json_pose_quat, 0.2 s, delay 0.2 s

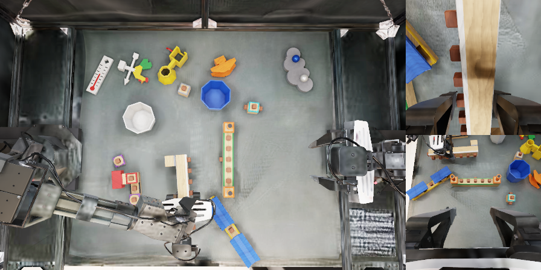R -6 -235 273, -1 57 -82, 100 0 -2, 55. L -105 53 57, 16 -3 -99, -5 100 -3, 42. Camera -8 10 864, 10 -1 -100, 1 -100 1
{"right": {"position": [-0.006, -0.235, 0.273], "rotation": [0.217, -0.676, -0.673, -0.206], "gripper": 0.055}, "left": {"position": [-0.105, 0.053, 0.057], "rotation": [0.082, -0.029, 0.996, -0.015], "gripper": 0.042}}

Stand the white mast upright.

{"right": {"gripper": 0.056}, "left": {"position": [-0.106, 0.027, 0.174], "rotation": [-0.001, -0.086, 0.977, -0.195], "gripper": 0.029}}
